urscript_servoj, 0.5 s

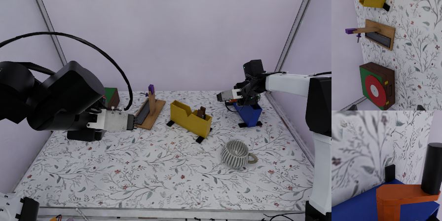R joints 10 119 95 -26 2 -90, 547 -315 114, 62 7 -78, 77 12 62, 49. L joints -71 72 87 -73 -36 39, 188 175 319, 68 -19 -71, -71 9 -70, 54. Camera -166 -6 654, 76 3 -65, 3 -100 -2
servoj([0.1662, 2.0720, 1.6533, -0.4456, 0.0434, -1.5688]) # right
rq_move(123) # right
servoj([-1.2400, 1.2645, 1.5119, -1.2754, -0.6315, 0.6879]) # left
rq_move(110) # left

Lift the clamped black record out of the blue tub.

servoj([0.1781, 2.1564, 1.7522, -0.4946, 0.0675, -1.5500]) # right
rq_move(121) # right
rq_move(108) # left
